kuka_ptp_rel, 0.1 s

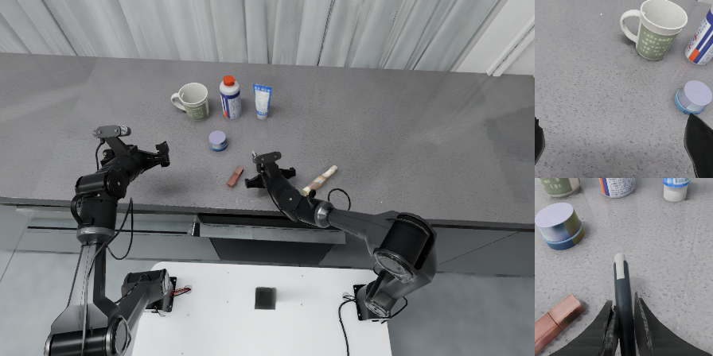R joints 52 96 -55 81 -26 -53, 337 24 56, 77 38 -51, 38 -92 -12, 10. L joints 8 56 -53 -11 39 3, 294 316 183, 80 4 -60, 11 -99 8, 95. Camera -109 8 795, 48 0 -88, 3 -100 2

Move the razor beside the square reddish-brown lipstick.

R: PTP_REL {A1 -0.05, A2 -0.09, A3 -0.01, A4 0.06, A5 0.16, A6 -0.09}
R: GRIP(0.0)
L: GRIP(95.7)
